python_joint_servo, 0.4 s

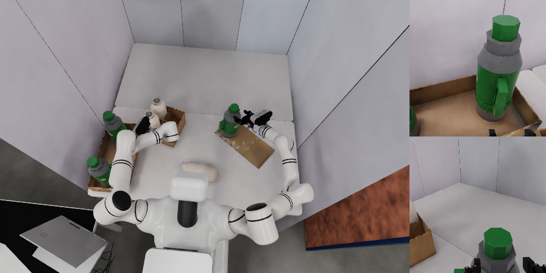R joints 32 85 -94 -66 -88 -44 132, 567 -201 282, 70 54 -47, 61 -79 -1, 62. L joints -70 -94 150 60 -44 -96 -130, 441 341 185, 26 68 -69, 94 -34 2, 45. Camera -128 -49 1354, 46 2 -89, 9 -100 2
right.servo_j([0.560, 1.490, -1.632, -1.160, -1.529, -0.767, 2.303])
right.gripper.move(0.062)
left.servo_j([-1.226, -1.646, 2.615, 1.045, -0.766, -1.675, -2.277])
left.gripper.move(0.045)

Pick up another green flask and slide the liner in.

right.gripper.move(0.063)
left.servo_j([-1.259, -1.707, 2.650, 0.919, -0.742, -1.674, -2.250])
left.gripper.move(0.044)
